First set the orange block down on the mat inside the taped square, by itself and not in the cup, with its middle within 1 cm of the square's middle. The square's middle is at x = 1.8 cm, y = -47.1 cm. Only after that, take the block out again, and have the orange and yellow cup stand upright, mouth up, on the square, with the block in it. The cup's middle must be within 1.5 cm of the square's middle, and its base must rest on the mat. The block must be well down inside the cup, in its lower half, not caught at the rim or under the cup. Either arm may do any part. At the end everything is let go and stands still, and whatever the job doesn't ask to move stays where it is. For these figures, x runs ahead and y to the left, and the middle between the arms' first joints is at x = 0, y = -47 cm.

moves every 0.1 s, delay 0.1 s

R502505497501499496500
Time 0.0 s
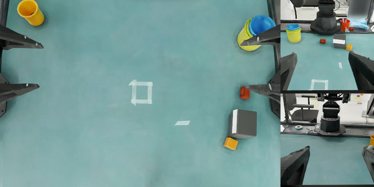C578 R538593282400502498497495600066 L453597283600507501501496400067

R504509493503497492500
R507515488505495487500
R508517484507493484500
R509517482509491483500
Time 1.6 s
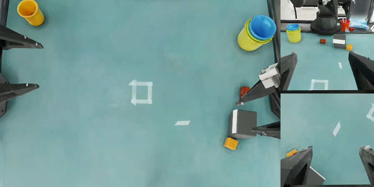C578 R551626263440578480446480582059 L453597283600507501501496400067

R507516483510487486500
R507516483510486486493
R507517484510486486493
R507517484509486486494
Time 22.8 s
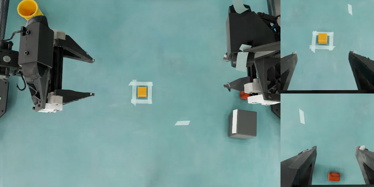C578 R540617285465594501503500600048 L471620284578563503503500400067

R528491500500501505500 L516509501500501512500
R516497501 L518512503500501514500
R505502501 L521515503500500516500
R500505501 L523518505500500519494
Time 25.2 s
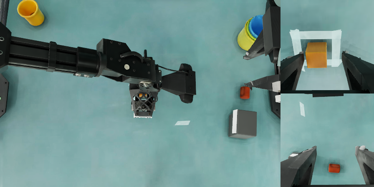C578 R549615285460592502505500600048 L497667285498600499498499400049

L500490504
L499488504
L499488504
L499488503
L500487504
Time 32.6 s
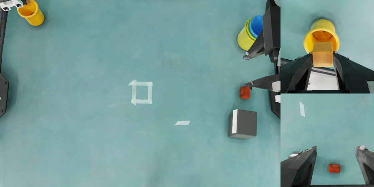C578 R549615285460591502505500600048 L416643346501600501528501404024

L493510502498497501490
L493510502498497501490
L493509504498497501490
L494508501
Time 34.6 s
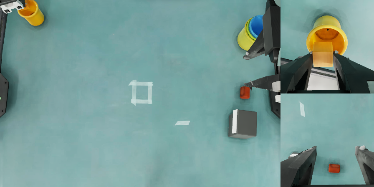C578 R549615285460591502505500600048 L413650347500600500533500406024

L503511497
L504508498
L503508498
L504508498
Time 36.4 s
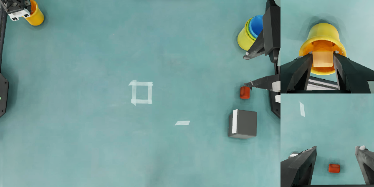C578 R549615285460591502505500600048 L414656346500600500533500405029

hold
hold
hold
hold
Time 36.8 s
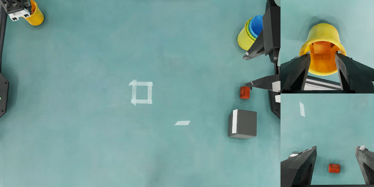C578 R549615285460591502505500600048 L414656346500600500533500405031

L500489500
L500477501
L501471502501500499505
L501470503502500499505
L501481503502500499534
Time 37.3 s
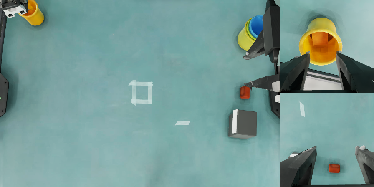C578 R549615285460591502505500600048 L413651345500600498533498406034

L501490503502500499532
L501499503502500499519
L501502503
L501503503
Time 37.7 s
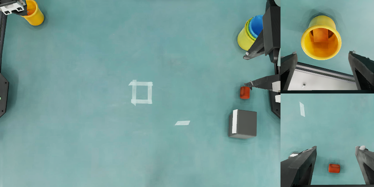C578 R549615285460591502505500600048 L413648346500600499533499405066

L500506502
L499509500
L498511499
L498509498
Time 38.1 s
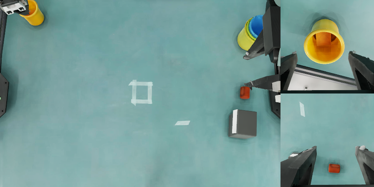C578 R549615285460591502505500600048 L414650347501600501533500405066

L498506498
L499504499
L499503498
L499503499
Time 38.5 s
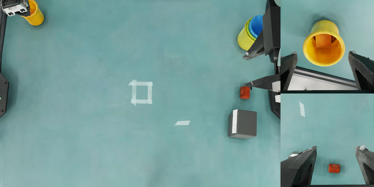C578 R549615285460591502505500600048 L414651347501600501533500405066

L498502499
L498502498
hold
hold
hold
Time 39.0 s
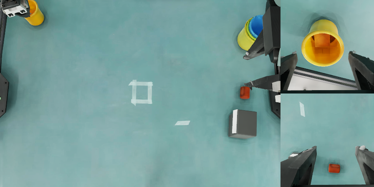C578 R549615285460591502505500600048 L414651346501600500533500405066

hold
L500505501
L499510500
L499516500
L499519501
L499518501
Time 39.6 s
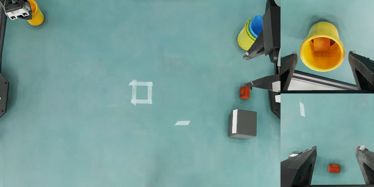C578 R549615285460591502505500600048 L414655346501600500533500405066

L500514501
L499508500500500500460
L499503500500500500460
L499501500500500500460
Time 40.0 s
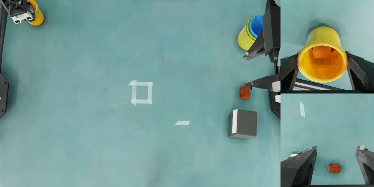C578 R549615285460591502505500600048 L414660346501600500533500406055

L499501500500500500460
L499500500500500500460
L500489499
L502476498500502500490
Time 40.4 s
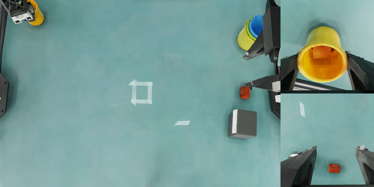C578 R549615285460591502505500600048 L414659346501600500533500406055

L513471491500507500490
L526470488502512499490
L533473485502514499490
L536479483502515499490
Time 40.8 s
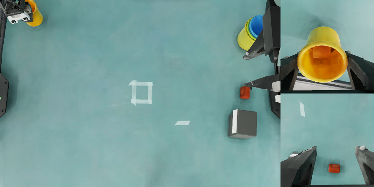C578 R549615285460591502505500600048 L417653341499600498525498403055

L538485482502516498490
L537488482502516498490
L537490481502516498490
L538491480502516498490
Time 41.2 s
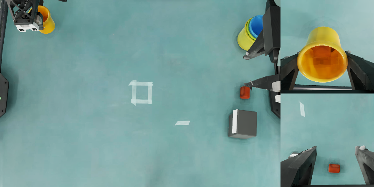C578 R549615285460591502505500600048 L427650335499600498509498400055

L538493480502516498490
L539495479501515499490
L540496478501515499490
L540496477501515499490
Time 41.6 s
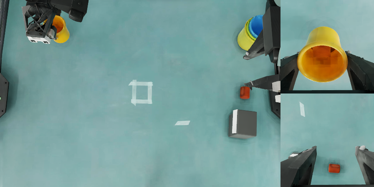C578 R549615285460591502505500600048 L440649326499600499488499401055

L529495485501510498490
L529495485500510499490
L533495484500510499490
L539495478501513499490
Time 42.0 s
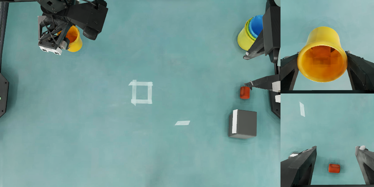C578 R549615285460591502505500600048 L449649320499600499475499403055

L531495481501510498490
L531495482501509498490
L533494482500509498490
L539495478500511498490
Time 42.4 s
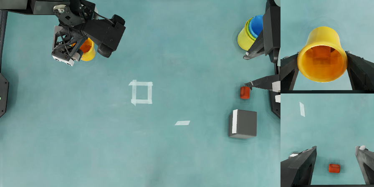C578 R549615285460591502505500600048 L459650313499600499463499407055

L530495481500509498490
L531494481501509498490
L534494480501508498490
L539493476500509498490
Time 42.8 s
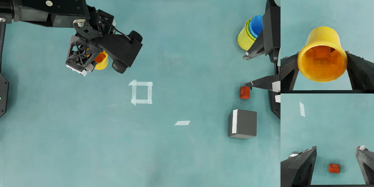C578 R549615285460591502505500600048 L468650307499600499454499411055

L530493480500507498490
L530493481500507498490
L534494480500507498490
L539494476500508498490
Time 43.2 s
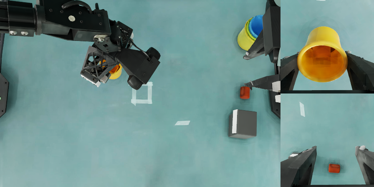C578 R549615285460591502505500600048 L478650300498600499446498416055

L531493479500507497490
L530496479500506497490
L531498481500506498490
L531500481500505498490
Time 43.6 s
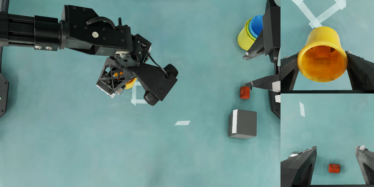C578 R549615285460591502505500600048 L487652294498600499440498420055

L528497481500505497490
L521495485500504497490
L514497491500502497490
L510500495500501497490
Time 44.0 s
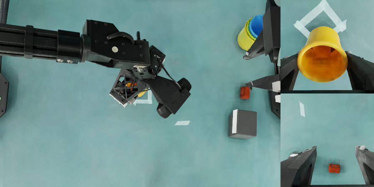C578 R549615285460591502505500600048 L494655289497600499436498423055

L509501496500501497490
L509499496500501497490
L508499496500501497490
L508499496500501497490
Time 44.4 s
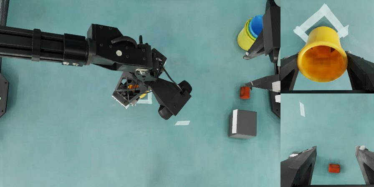C578 R549615285460591502505500600048 L495658289497600499436498423055

L508499496500501497490
L507499495
L507499495500501497490
L507499495500501497490
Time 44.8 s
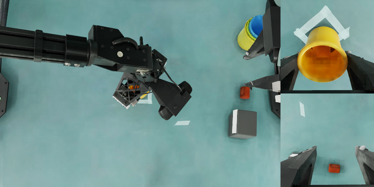C578 R549615285460591502505500600048 L495659289498600499436498423055

L507499496
L506499495
L506498496
L506498495
L505499495
L506499495
L506498495
L505499495
L505498495
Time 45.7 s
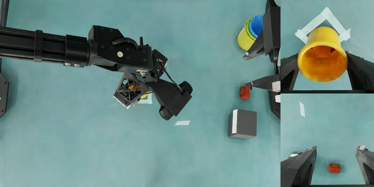C578 R549615285460591502505500600048 L496659289499600499436499423055

L505498496
L505498496
L505499495
L505498496
L504498496
L505499496500501499514
L505499495500501499513
L505498496500501498511
L506492496500501497500
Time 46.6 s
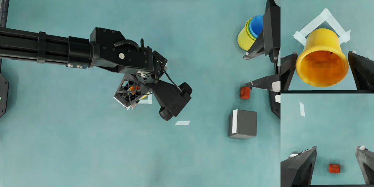C578 R549615285460591502505500600048 L496661288498600499436498423066

L504492497
L503493499
L503493499
L503483500
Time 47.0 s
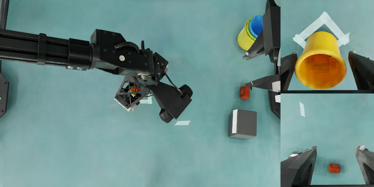C578 R549615285460591502505500600048 L496661287498600499435499424066

L503472499
L499458500
L497448499
L483446499500500496500
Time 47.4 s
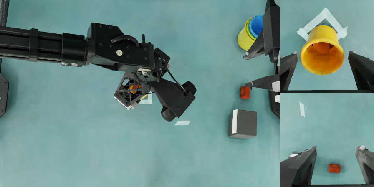C578 R549615285460591502505500600048 L496652287499600499435499424066

L472450498501500493500
L458460498501500491500
L451468497501500490500
L449474497500500490500
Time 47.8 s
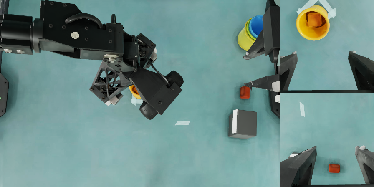C578 R549615285460591502505500600048 L487634287509600500435506424066

L449477498500500491500
L458483498500499493500
L466489499500499495500
L480499499
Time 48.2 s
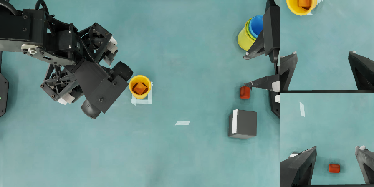C578 R549615285460591502505500600048 L471624286522598501436514424066

L490505500
L496508500
L497509500
L498509500
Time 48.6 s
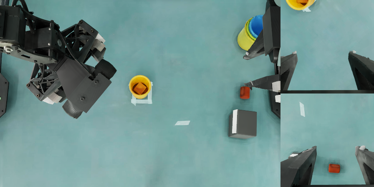C578 R549615285460591502505500600048 L468622286524597501437516424066

L498509500
L498507500
L499506500
L499505500
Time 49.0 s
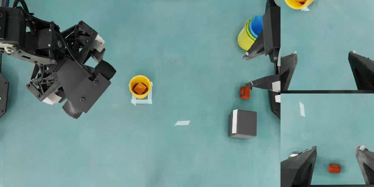C578 R549615285460591502505500600048 L468623286523597501436516424066

L500504500
hold
hold
hold
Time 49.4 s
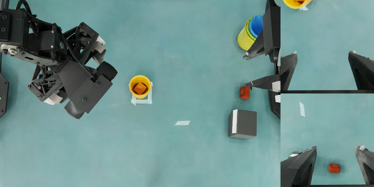C578 R549615285460591502505500600048 L468624286522598501436515424066

hold
hold
hold
hold
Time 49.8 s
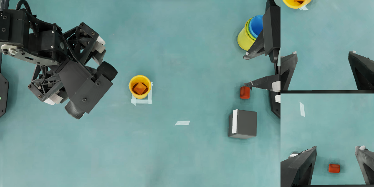C578 R549615285460591502505500600048 L467624286522598501437515424066

hold
hold
hold
hold
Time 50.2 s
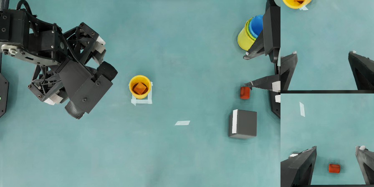C578 R549615285460591502505500600048 L467624286522598501437515424066

hold
hold
hold
hold
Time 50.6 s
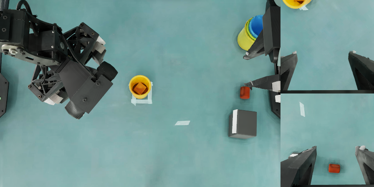C578 R549615285460591502505500600048 L467624286522598501437515424066

done
